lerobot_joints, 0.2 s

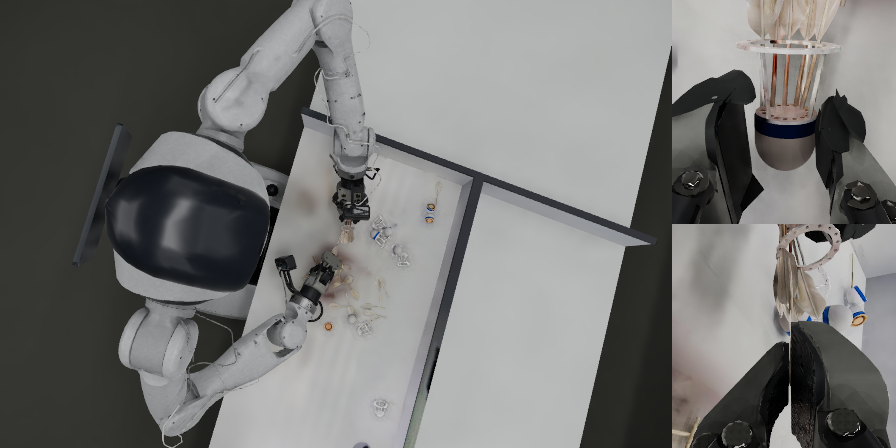R joints -81 -46 41 -107 -137 -12 -24, 269 21 85, 22 93 -30, 48 16 86, 0. L joints 18 -24 24 -111 43 -14 -2, 285 140 63, 16 -71 -69, -97 -25 3, 24. Camera 298 -16 1462, -3 9 -100, 96 27 0
{"right_j1.pos": -80.8, "right_j2.pos": -46.3, "right_j3.pos": 41.2, "right_j4.pos": -106.5, "right_j5.pos": -137.1, "right_j6.pos": -11.7, "right_j7.pos": -23.6, "right_grip.pos": 0, "left_j1.pos": 17.6, "left_j2.pos": -23.5, "left_j3.pos": 24.3, "left_j4.pos": -111.2, "left_j5.pos": 43.5, "left_j6.pos": -13.8, "left_j7.pos": -2.1, "left_grip.pos": 20}

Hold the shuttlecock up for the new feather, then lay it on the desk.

{"right_j1.pos": -80.6, "right_j2.pos": -47.0, "right_j3.pos": 40.9, "right_j4.pos": -106.2, "right_j5.pos": -137.3, "right_j6.pos": -11.9, "right_j7.pos": -23.4, "right_grip.pos": 0, "left_j1.pos": 17.6, "left_j2.pos": -23.5, "left_j3.pos": 24.3, "left_j4.pos": -111.2, "left_j5.pos": 43.5, "left_j6.pos": -13.8, "left_j7.pos": -2.1, "left_grip.pos": 15}
